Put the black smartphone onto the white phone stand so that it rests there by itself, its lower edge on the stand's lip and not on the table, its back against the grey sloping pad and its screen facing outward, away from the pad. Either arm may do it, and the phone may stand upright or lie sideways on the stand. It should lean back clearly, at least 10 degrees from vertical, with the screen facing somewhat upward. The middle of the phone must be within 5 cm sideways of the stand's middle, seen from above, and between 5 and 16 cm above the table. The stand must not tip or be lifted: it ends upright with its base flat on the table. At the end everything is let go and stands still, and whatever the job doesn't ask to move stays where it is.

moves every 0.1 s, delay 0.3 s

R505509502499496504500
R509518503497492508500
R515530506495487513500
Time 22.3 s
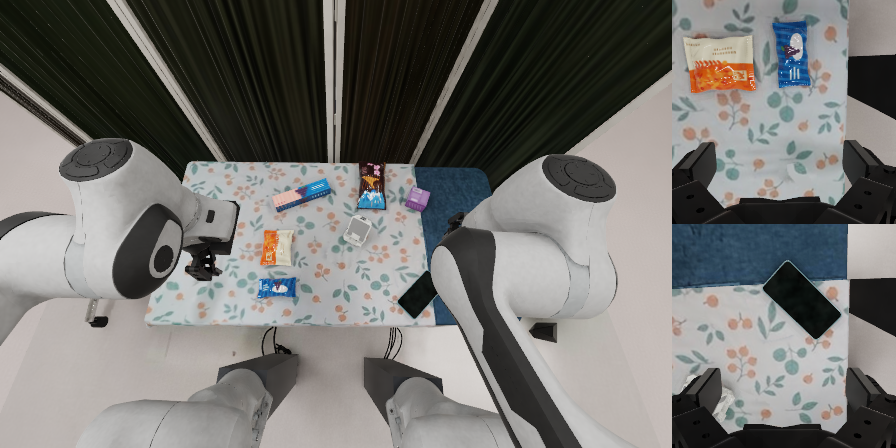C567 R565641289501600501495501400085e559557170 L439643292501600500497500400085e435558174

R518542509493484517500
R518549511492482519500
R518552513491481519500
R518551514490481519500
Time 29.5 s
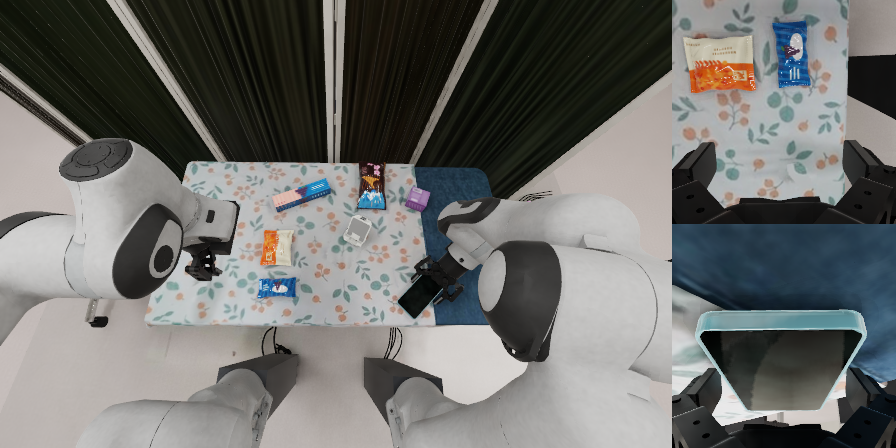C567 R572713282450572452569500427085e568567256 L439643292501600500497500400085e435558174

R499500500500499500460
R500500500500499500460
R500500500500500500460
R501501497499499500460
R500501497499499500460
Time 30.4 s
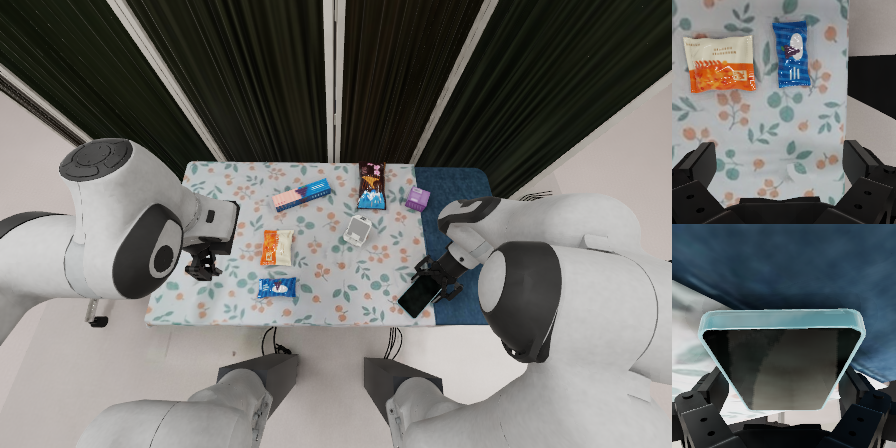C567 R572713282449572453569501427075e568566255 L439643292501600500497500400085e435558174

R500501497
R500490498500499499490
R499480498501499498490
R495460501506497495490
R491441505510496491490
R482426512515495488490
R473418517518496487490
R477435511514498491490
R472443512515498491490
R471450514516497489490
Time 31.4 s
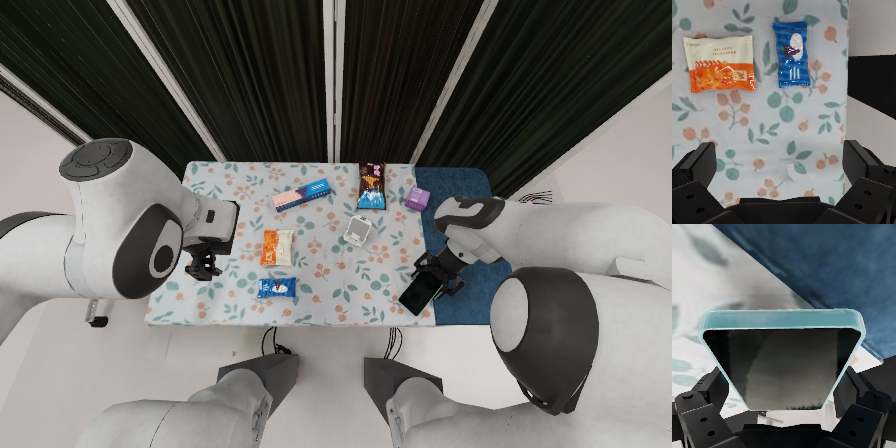C567 R570703285458579455573500432075e566560245 L439643292501600500497500400085e435558174

R469458519516496487490
R466460522516496487490
R468464521514497489490
R469468522514497489490
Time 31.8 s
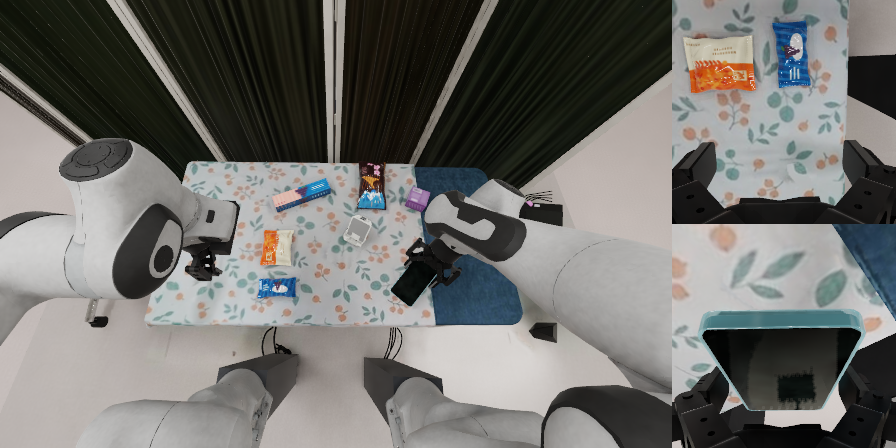C567 R561687290467588466576503436075e565552225 L439643292501600500497500400085e435558174

R471471523514497489490
R472473524514498489490
R470475525514498490490
R468476527515498490490
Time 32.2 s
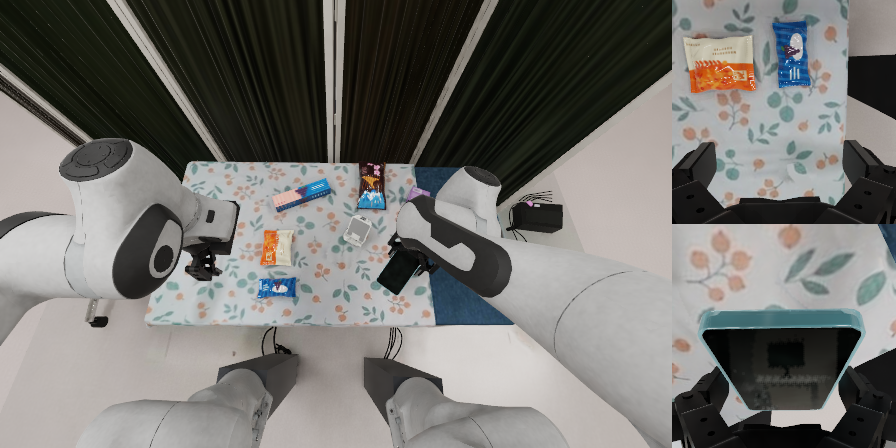C567 R549680297479595476580503441075e563550215 L439643292501600500497500400085e435558174

R470477527514498490490
R468478529514498490490
R468479531514498491490
R469481532513498492490
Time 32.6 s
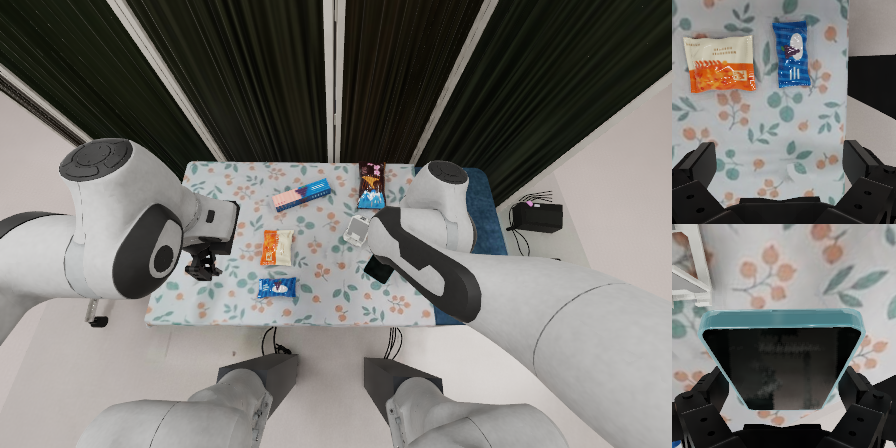C567 R538677303489599487583502445075e561550213 L439643292501600500497500400085e435558174

R478485527510500494490
R482489526508500494490
R485493526507501495490
R485494526507501495490
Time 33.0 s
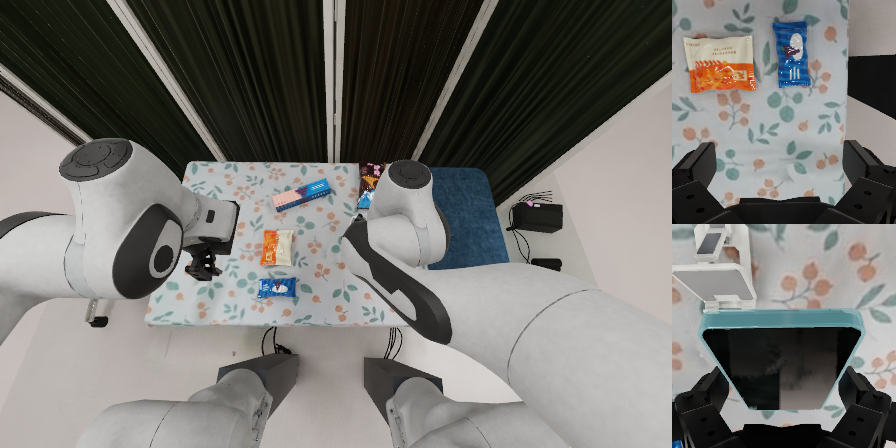C567 R528674309497600499586502449075e559550213 L439643292501600500497500400085e435558174

R485494524506501496490
R487494522505501496490
R489493521505501497490
R490492521505501497490
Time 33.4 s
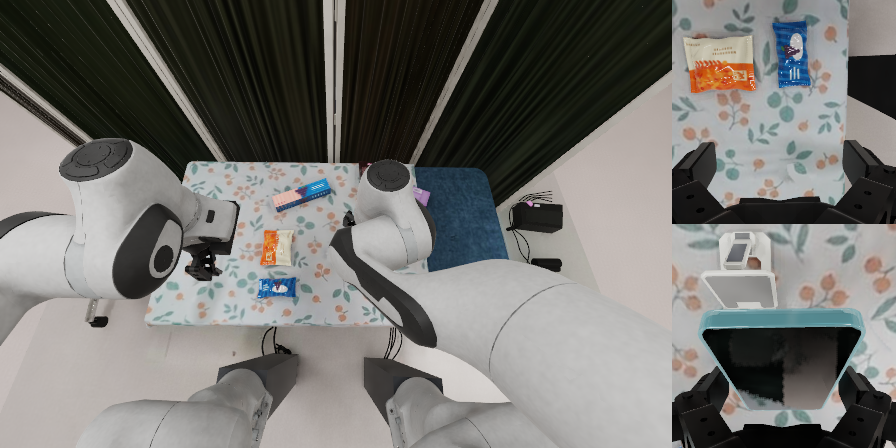C567 R523673312501600504587501450075e558550215 L439643292501600500497500400085e435558174

R491491520505502497490
R490491520505502497490
R491491519505502498490
R493491517505502499490
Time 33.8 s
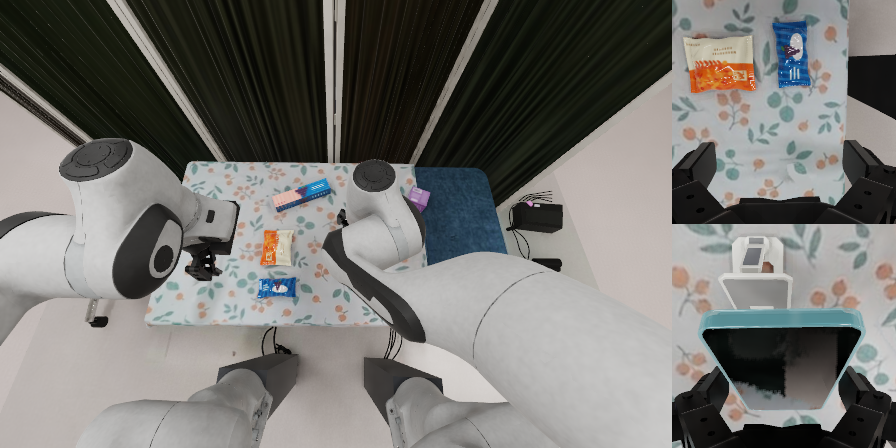C567 R520674315504600506588500452075e556550217 L439643292501600500497500400085e435558174

R496491515504502499490
R498491514504502499490
R499491514503502499490
R499491514503502499490
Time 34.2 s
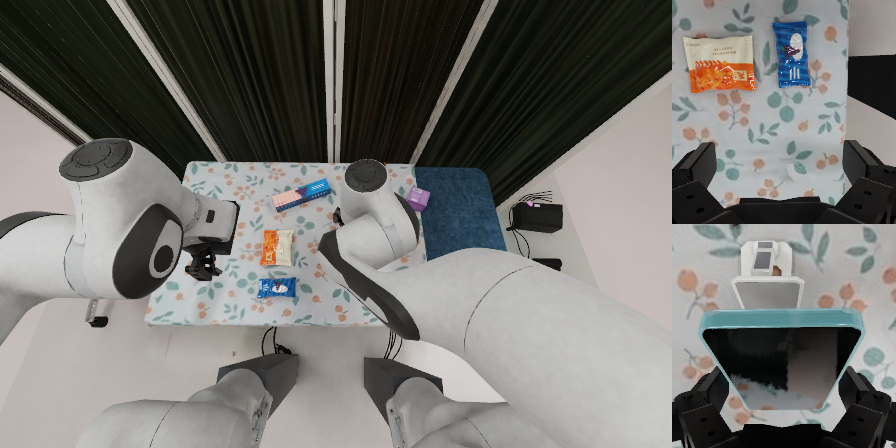C567 R518674316505600508588499452075e555551219 L439643292501600500497500400085e435558174

R499491513503502499490
R499490513503502499490
R499490513503502499490
R499490513503502499490
R499490513503502499490
R499490513503502499490
R499491512503502499490
R500495508
R501498504
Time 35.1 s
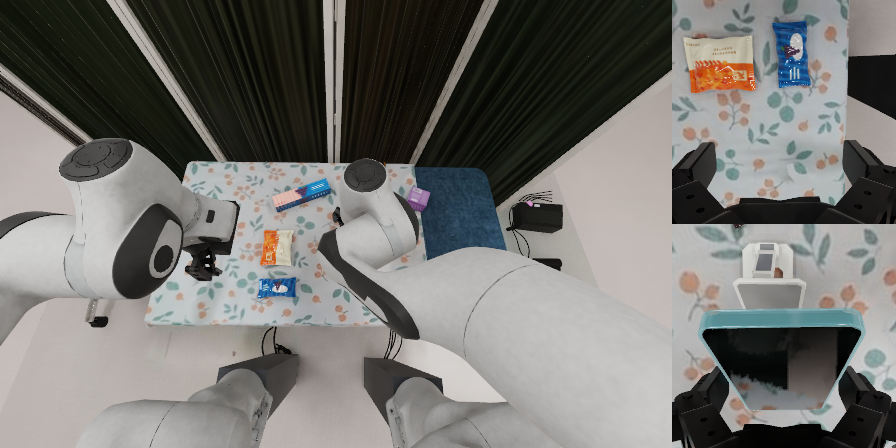C567 R518674317505600508588500452075e555551219 L439643292501600500497500400085e435558174

hold
hold
hold
hold
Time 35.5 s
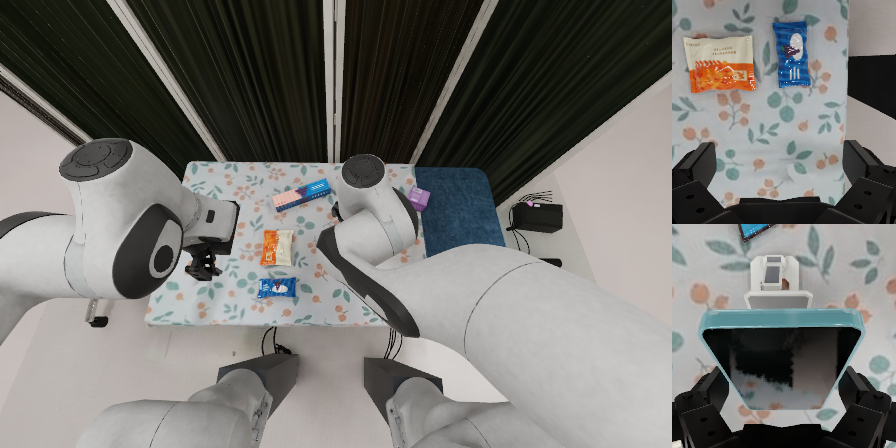C567 R517672319505599511587501451075e555551219 L439643292501600500497500400085e435558174

hold
R505505511505500497490
R509510522510500494490
R507511520509500496490
R506515520509500497490
R506516518509500497490
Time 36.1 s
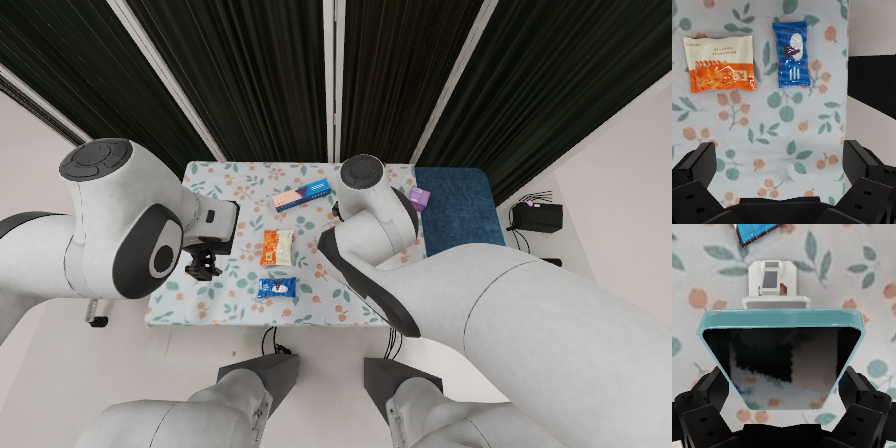C567 R519672321508599513587499451075e555551220 L439643292501600500497500400085e435558174

R505514518509500496490
R504513515508500497490
R503510511506500498490
R502508509505500500490
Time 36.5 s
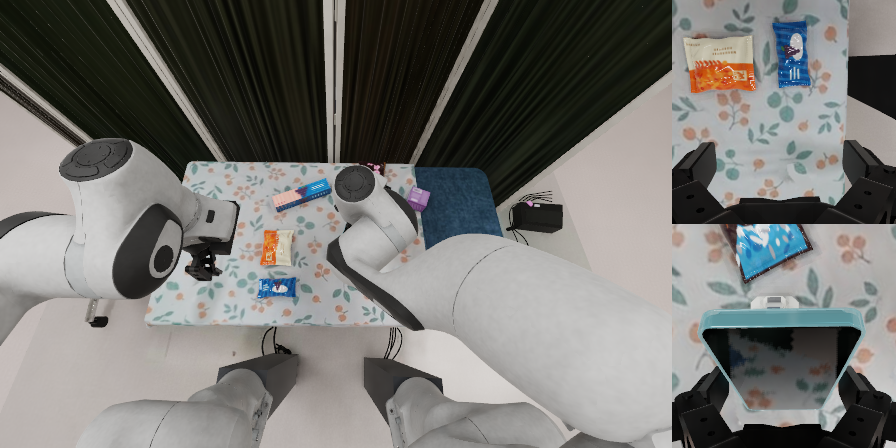C567 R521676328514596523587499450075e554552224 L439643292501600500497500400085e435558174

R502507508503500500490
R503506508
R503507508
R503507508502500501490
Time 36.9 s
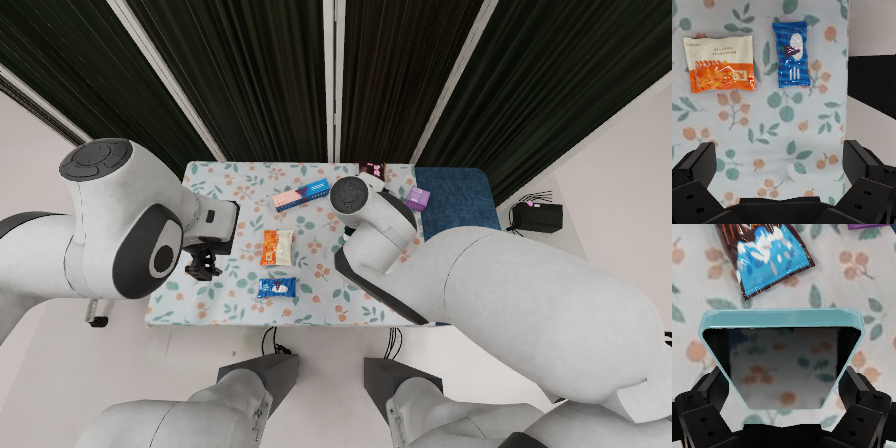C567 R522679330517594529587500450075e553553228 L439643292501600500497500400085e435558174

R502507507
R501505505
R501502503
R500500502
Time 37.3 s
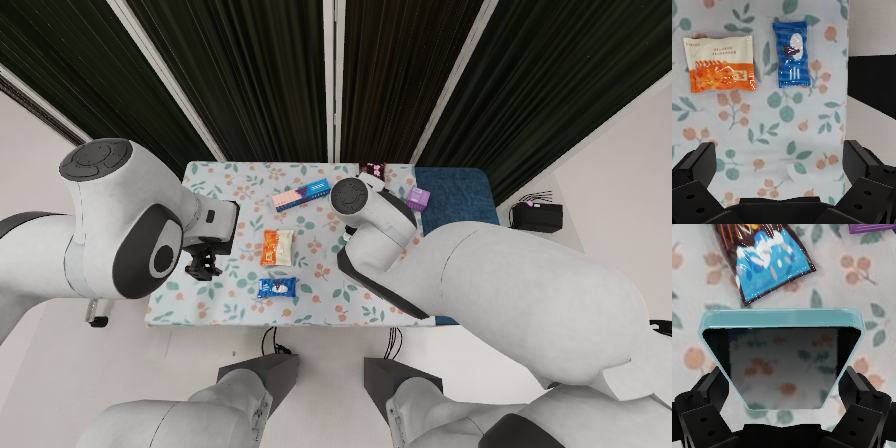C567 R523681332518594530586500450075e553554230 L439643292501600500497500400085e435558174

R500499502
R500499502
hold
hold
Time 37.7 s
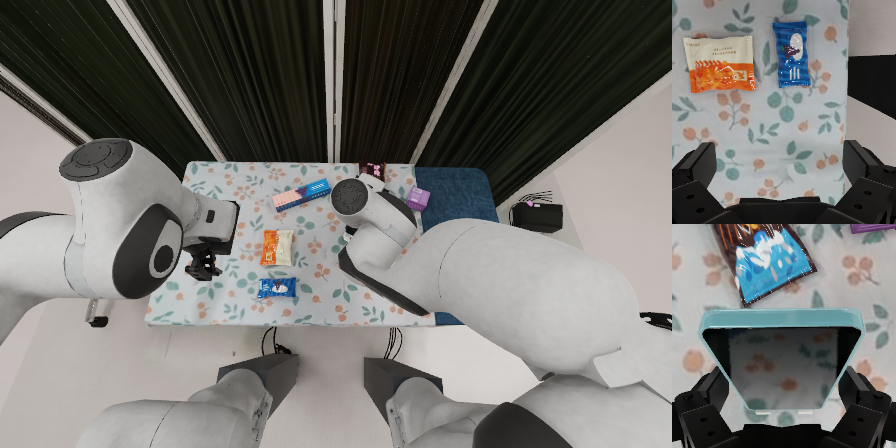C567 R523682333518594530586500450075e553554232 L439643292501600500497500400085e435558174

R501504501
R501507501
R501508500
R500510499
R499510498
R499508499
R499508498
